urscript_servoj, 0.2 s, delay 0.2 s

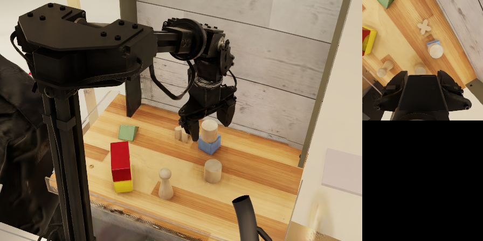R joints -5 8 21 3 56 -61, 314 -39 105, 7 0 -100, 80 -60 5, 49. Camera -179 -181 599, 68 26 -69, 35 -94 0
servoj([-0.0924, 0.1468, 0.3657, 0.0522, 0.9832, -1.0659])
rq_move(5)

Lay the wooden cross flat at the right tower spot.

servoj([0.1042, 0.2785, 0.2134, -0.0037, 0.9077, -1.1923])
rq_move(0)
